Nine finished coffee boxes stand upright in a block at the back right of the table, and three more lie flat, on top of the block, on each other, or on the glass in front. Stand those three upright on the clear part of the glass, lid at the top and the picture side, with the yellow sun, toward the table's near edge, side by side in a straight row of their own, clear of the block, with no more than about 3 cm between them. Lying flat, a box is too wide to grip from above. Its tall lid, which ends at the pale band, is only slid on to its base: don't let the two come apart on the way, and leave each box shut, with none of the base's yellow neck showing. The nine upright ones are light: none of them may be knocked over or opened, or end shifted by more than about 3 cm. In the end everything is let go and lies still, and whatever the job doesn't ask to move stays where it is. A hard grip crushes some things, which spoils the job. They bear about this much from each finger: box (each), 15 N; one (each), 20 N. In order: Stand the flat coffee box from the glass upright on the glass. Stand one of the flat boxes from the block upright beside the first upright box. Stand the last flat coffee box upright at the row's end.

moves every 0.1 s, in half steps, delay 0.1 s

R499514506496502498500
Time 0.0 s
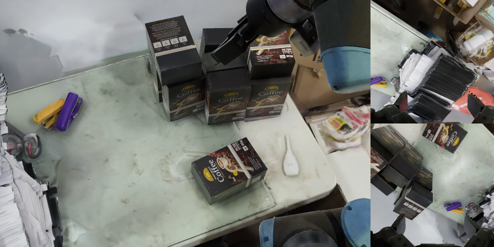C559 R520649378460587530442501418087 L441648270459586531441501419088

R497552521486508496500
R492608538472516492500
R489662546460524484500
R485706538452530477500
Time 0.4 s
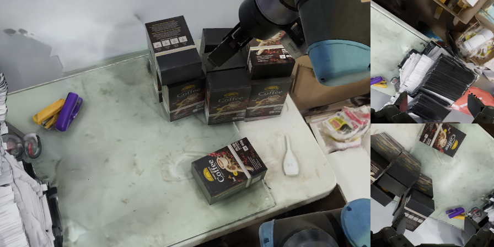C559 R519661383464591522437494422087 L441648270459586531441501419088

R487736521452532470500
R493750495452534464500
R503746472458532459500
R510724453464528457500
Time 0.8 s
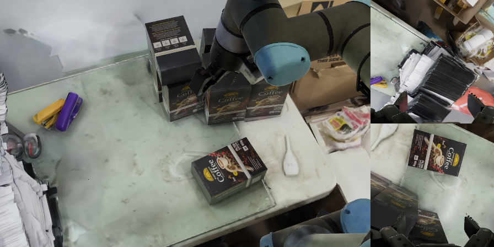C559 R517704385485599499421487440087 L441648270459586531441501419088

R516690445472522461500
R519644448480518467500
R516590463491512479500
R507538481497504490500
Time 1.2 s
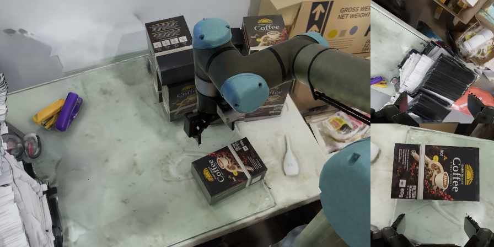C559 R520736376507598483412498453087 L441648270459586531441501419088

R502510496
R500500500
hold
hold
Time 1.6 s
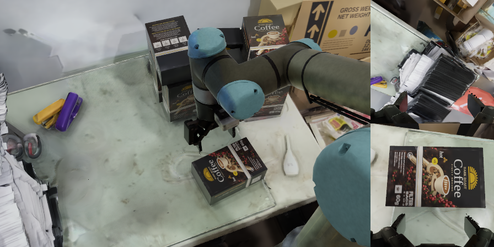C559 R520739375510598482411500454087 L441648270459586531441501419088

hold
R500510497
R501522494
R502534493
R502534493
R501534492
R501534492
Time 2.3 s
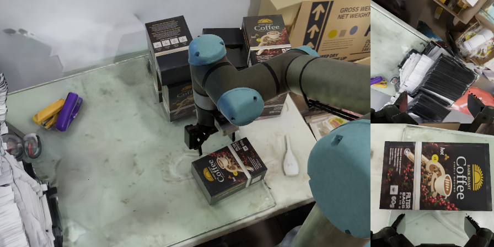C559 R521744374510598482411500454087 L441648270459586531441501419088

R501528492
R510518487498510501500
R516512482498518501500
R523510478500524500500
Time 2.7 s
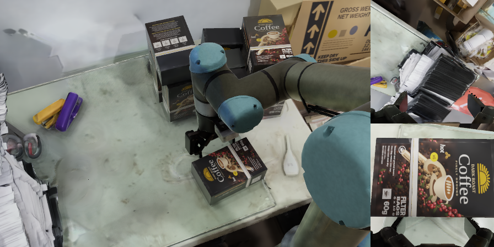C559 R522749372509598481410500457087 L441648270459586531441501419088

R522506479500526500500
R523502478500530500500
R522500479500534500500
R522500476500534500500
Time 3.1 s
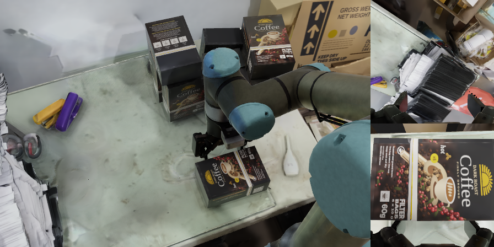C559 R526750369506598480404500473087 L441648270459586531441501419088

R521500478500534500500
R519500476500532500500
R513502471500520500500
R504502468500510500500
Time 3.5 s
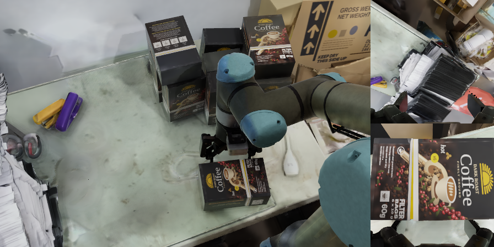C559 R530750364502598479400500493087 L441648270459586531441501419088

R500500466
R500500466
R501500473
R501502473
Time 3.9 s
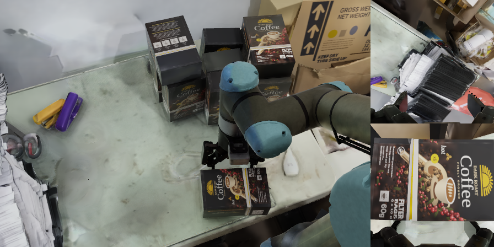C559 R530750359501598479400500496087 L441648270459586531441501419088

R501500470
R502500465
R502500465
R501502473
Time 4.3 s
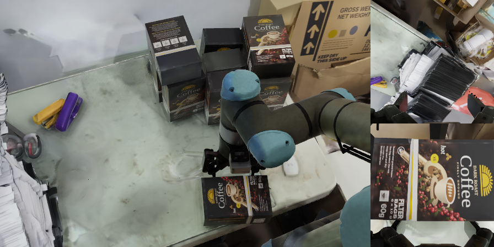C559 R530750354501598479400500496087 L441648270459586531441501419088

R500490487
R499478498
R498466504
R499468506
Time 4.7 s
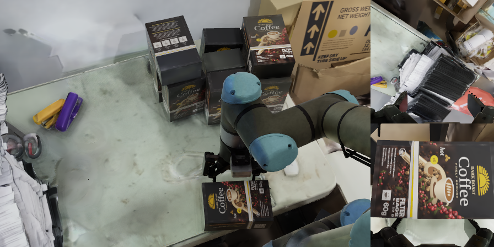C559 R530747351501598479400501496087 L441648270459586531441501419088

R499468506
R499474506
R499472506
R499472506
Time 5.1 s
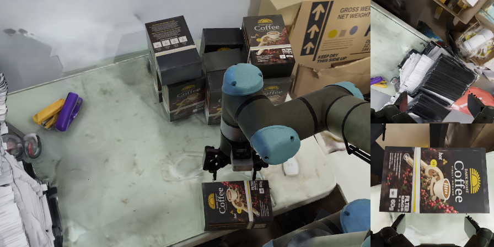C559 R530742352501598479400500496087 L441648270459586531441501419088

R499468506
R499468506
R499468506
R499472506
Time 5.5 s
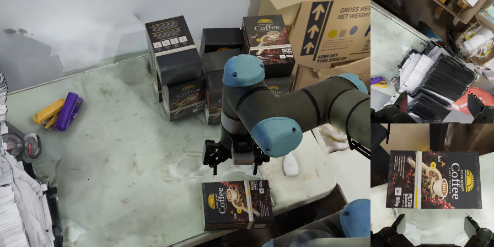C559 R530736353501598479400500496087 L441648270459586531441501419088

R500484503
R500496503
R500500500
hold
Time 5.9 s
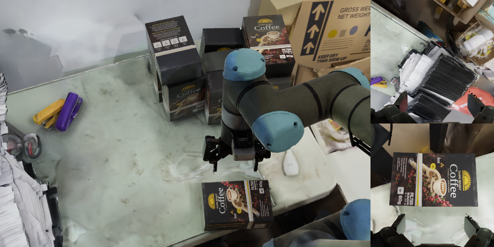C559 R530733354501598479400500496087 L441648270459586531441501419088

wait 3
R499500498501496502500
R495498497501488502500
R488496492501476502500
R483494488500464500500
R477492482500450500500
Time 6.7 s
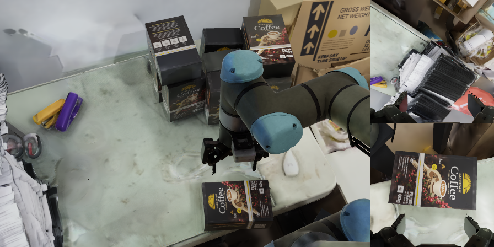C559 R529733353502598480401500486087 L441648270459586531441501419088

R472490479500440500500
R465488474500430500500
R462486469500424500500
R458484465500416500500
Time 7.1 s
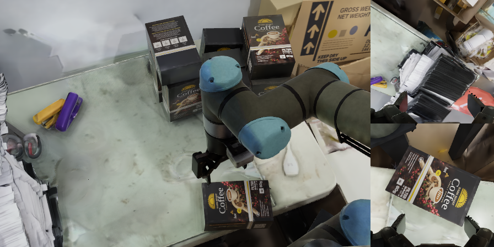C559 R524731349510598482414500449087 L441648270459586531441501419088

R455484462499410498500
R453484459496406498500
R452484452496404498500
R451482447495402497500
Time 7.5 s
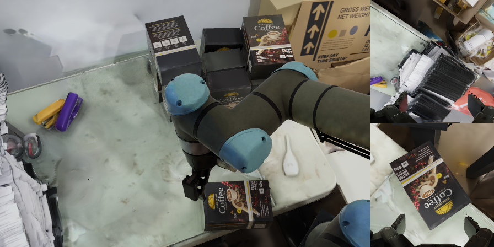C559 R515728342519598490455499411087 L441648270459586531441501419088

R450482443496400495500
R451482442495402494500
R453484437496404493500
R455484436495408491500
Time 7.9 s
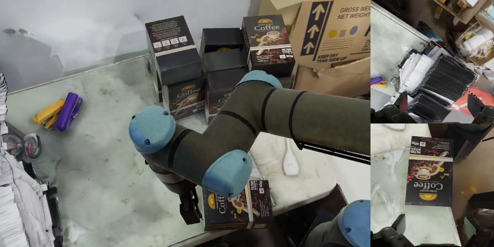C559 R506725332524597501516497401087 L441648270459586531441501419088

R458484436495412491500
R462484438495418491500
R469486440496426493500
R472488445498434491500
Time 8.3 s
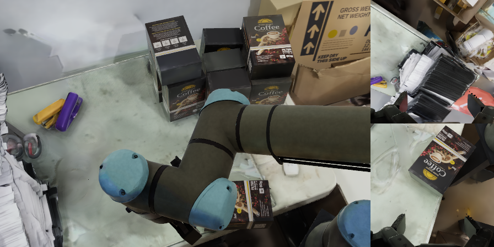C559 R499722320526596512565492425087 L441648270459586531441501419088

R478490451498444491500
R481492458499454493500
R487496469499466496500
R493498482497480497500
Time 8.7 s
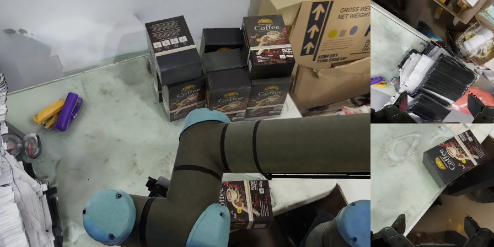C559 R495720312525595520586488451087 L441648270459586531441501419088

R496500493499492498500
hold
hold
hold
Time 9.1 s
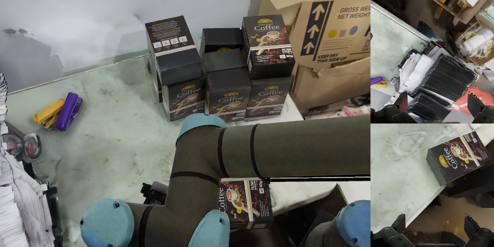C559 R494720310524595521589487457087 L441648270459586531441501419088

hold
R504506502500496497500
R519520505503486487500
R543542511504470473500
R568560516507454458500
R584570523506442448500
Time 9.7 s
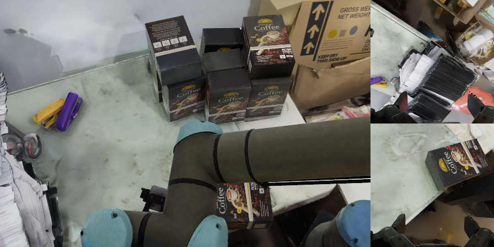C559 R499724311531591526592478467087 L441648270459586531441501419088

R597572529504432436500
R605568535501426429500
R607558538499424420500
R603546539498424419500
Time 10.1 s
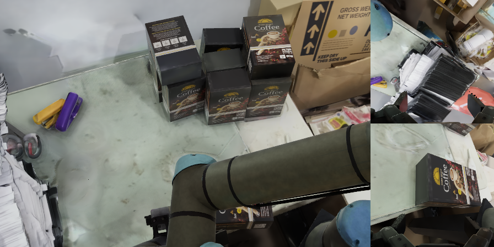C559 R516737317550574546581442505087 L441648270459586531441501419088

R593536540496426417500
R580526537493432420500
R566516536493442425500
R551508527493452435500
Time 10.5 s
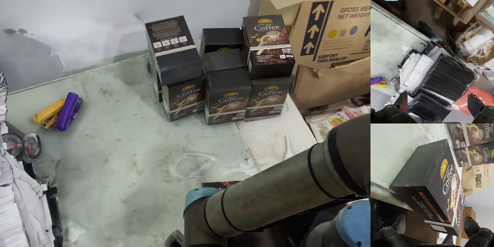C559 R533743324555548569533412534087 L441648270459586531441501419088

R536504522495464450500
R521502513497476468500
R511502507498490486500
hold
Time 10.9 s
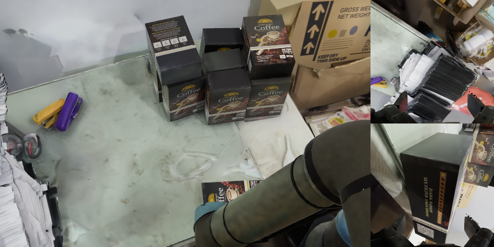C559 R539744328551535579499409541087 L441648270459586531441501419088

hold
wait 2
R505504509
R511506519
R516510528
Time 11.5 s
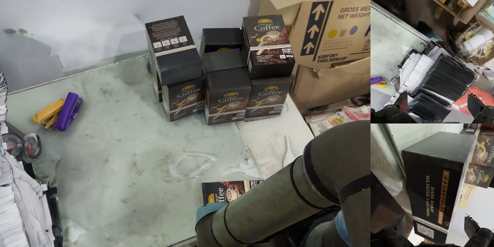C559 R540745329551534579498409541087 L441648270459586531441501419088

R517510527
R517510527501498502500
R517510527
R516510528
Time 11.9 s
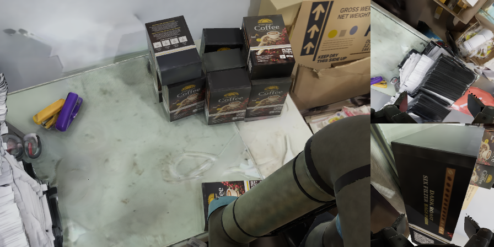C559 R543746334550534580498409541087 L441648270459586531441501419088

R512508521
R507492515
R502476509
R501466507
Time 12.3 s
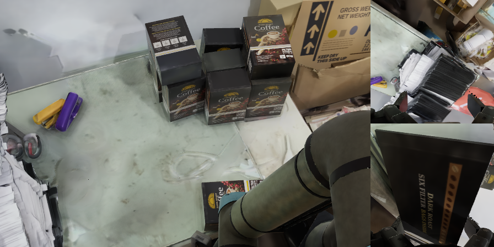C559 R545747337550534580498409540088 L441648270459586531441501419088

R498466507
R498468507
R498466507
R498476504
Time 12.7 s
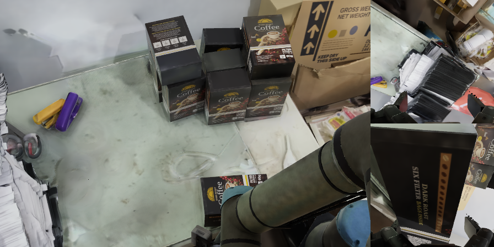C559 R545741338550534580498409540088 L441648270459586531441501419088

R498488501500498500472
R498498501500498500472
R498498501500498500472
R500498500500500500487
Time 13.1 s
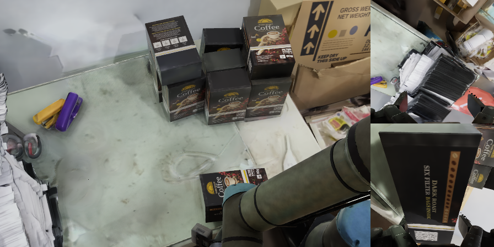C559 R544739339549534580497409540066 L441648270459586531441501419088

hold
hold
hold
hold
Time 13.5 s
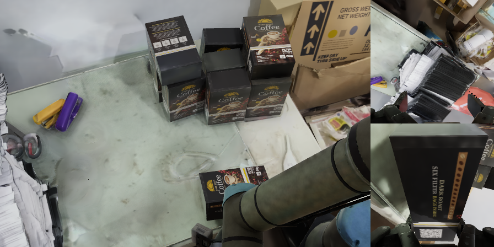C559 R545738339549534580497409540060 L441648270459586531441501419088

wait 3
R499488496
R499478493
R501470489
R503470487
R501470486
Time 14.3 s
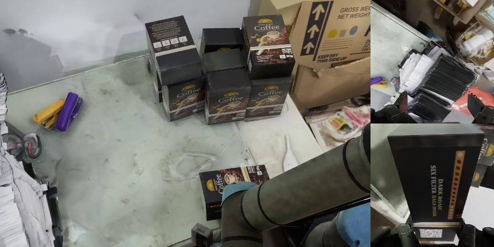C559 R545735337549534580497409540060 L441648270459586531441501419088

R500470487
R501476492
R502486496
R502496499
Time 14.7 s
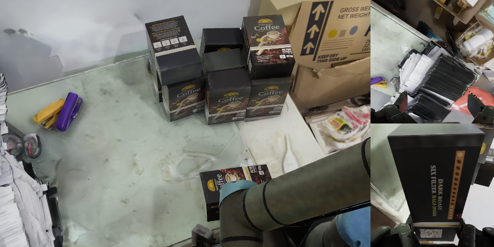C559 R545730335549534580497409540060 L441648270459586531441501419088

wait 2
R497500500500502503500
R487500497502508509500
R474500493505514519500
R460500492510522528500
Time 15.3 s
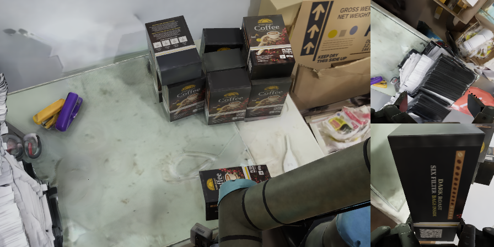C559 R543729335550535579502408540060 L441648270459586531441501419088

R449498488512530537500
R437498487515538543500
R428498485516542547500
R420498486518546550500
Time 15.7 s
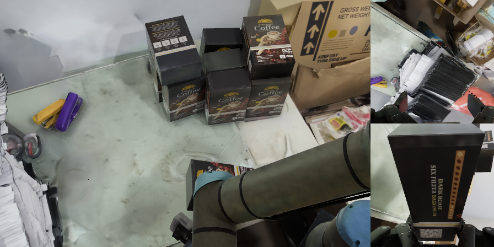C559 R533729333556542571531409529060 L441648270459586531441501419088

R416496484521550550500
R413496484522554549500
R412494485523554546500
R413494486521554545500
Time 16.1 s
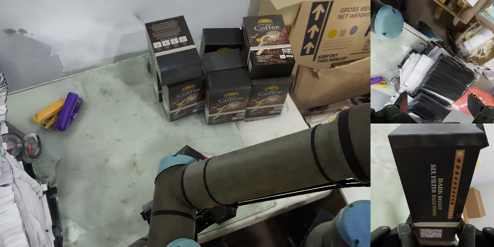C559 R518728330562552559563422502060 L441648270459586531441501419088

R417494488520550540500
R424494490518548534500
R434494492516542528500
R445496494513536525500
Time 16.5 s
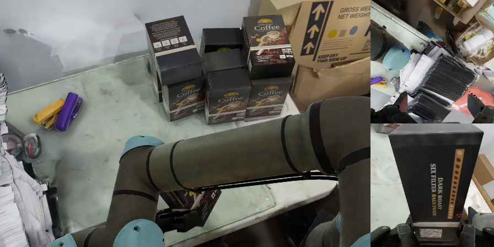C559 R503727327564562546576442471060 L441648270459586531441501419088

R459498495510528518500
R475498498506518511500
R489500499503508503500
hold
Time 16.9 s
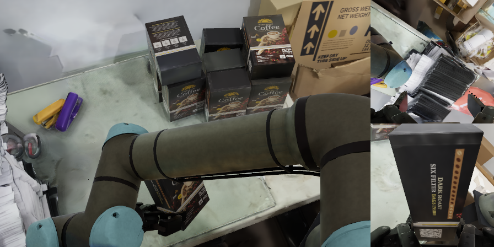C559 R496726327564566539576452456060 L441648270459586531441501419088

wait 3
R494502502501502502500
R481506505508510506500
R463512512517522512500
R449518517524534516500
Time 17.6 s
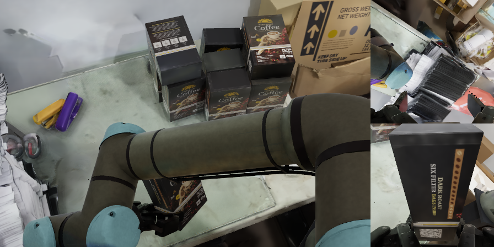C559 R494727327564566538575455451060 L441648270459586531441501419088

R437524521529542520500
R430530525534548522500
R426534527536550522500
R428536529535550520500
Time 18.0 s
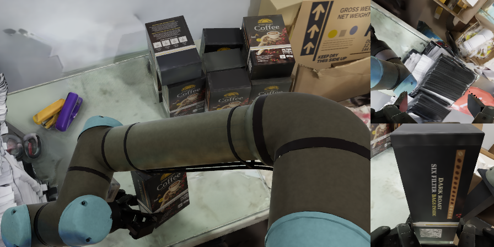C559 R482731331566567534563476426060 L441648270459586531441501419088

R435536528534546519500
R445534525528540515500
R458528519523532512500
R473518512515520508500
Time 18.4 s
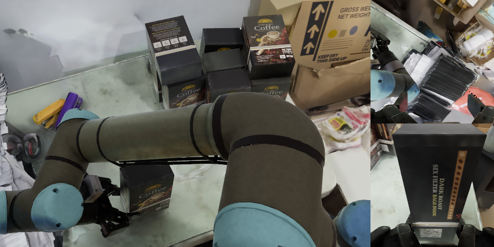C559 R471738336567569529541499409060 L441648270459586531441501419088

R489508506507510505500
hold
hold
hold
